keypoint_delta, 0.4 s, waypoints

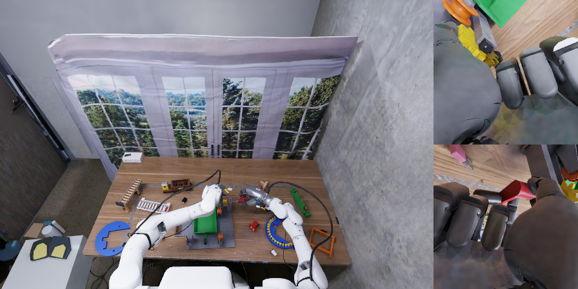R 128 1203 708, -50 86 -3, 4 0 -100, 16, tips -68 -149 224, -68 -174 226, -35 -148 128, -15 -150 123, 1 -156 117. L 3 1203 699, -15 96 -24, -10 23 97, 60, tips -63 137 222, -66 211 222, -27 155 120, -5 155 118, 13 161 109. Camera 1312, -1 71 70, 100 1 0

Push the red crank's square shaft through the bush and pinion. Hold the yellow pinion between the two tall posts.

R495501500500500483499500515t500500500i500500500 L500499498505490464497510544t500500500i500499500l500500500
